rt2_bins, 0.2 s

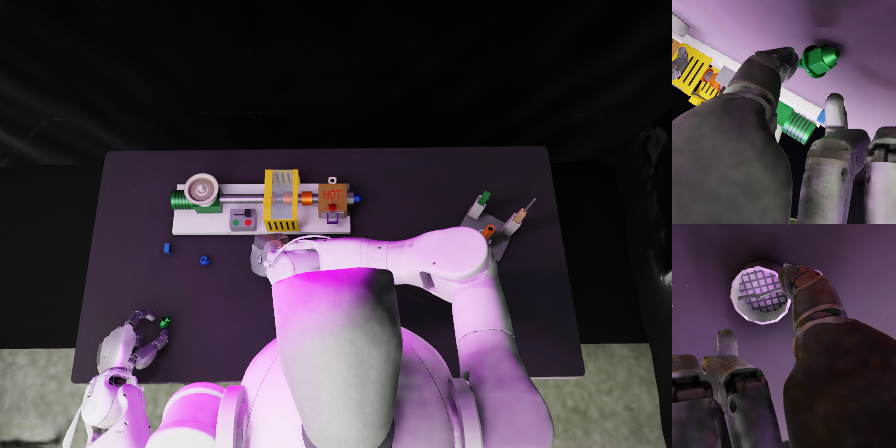R 385 138 49, 36 -24 -90, -53 -85 2, 53, tips -55 -62 202, -52 -126 202, -28 -77 98, -6 -78 91, 12 -85 82. L 237 422 32, 46 -43 -78, 70 72 2, 34, tips -48 75 197, -48 120 197, -26 79 99, -6 81 93, 13 87 83. Camera 22 17 1262, 35 -1 -94, -3 -100 0

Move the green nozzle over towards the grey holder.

0 128 128 128 128 128 128 103 128 128 128 128 128 128 128 128 128 128 128 128 128 128 128 129 127 125 128 128 128 159 128 128 128 128 128 128 128 128 128 128 128 128 128 128 128
